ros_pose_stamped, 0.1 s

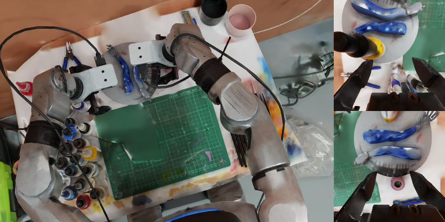R 374 -28 60, 3 37 -93, 99 -15 -3, 71. L 354 113 62, 1 -41 -91, -100 -2 0, 82. Camera 140 13 866, 15 -4 -99, -28 -96 0
right_pose: {position: {x: 0.3744, y: -0.0282, z: 0.0602}, orientation: {x: -0.746, y: -0.639, z: -0.134, w: 0.134}}
right_gripper: {position: 0.0714}
left_pose: {position: {x: 0.3540, y: 0.1127, z: 0.0617}, orientation: {x: 0.700, y: -0.683, z: 0.149, w: 0.144}}
left_gripper: {position: 0.0822}

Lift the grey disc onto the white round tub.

right_pose: {position: {x: 0.3763, y: -0.0230, z: 0.0609}, orientation: {x: -0.739, y: -0.647, z: -0.140, w: 0.125}}
right_gripper: {position: 0.0698}
left_pose: {position: {x: 0.3518, y: 0.1038, z: 0.0603}, orientation: {x: 0.693, y: -0.687, z: 0.150, w: 0.155}}
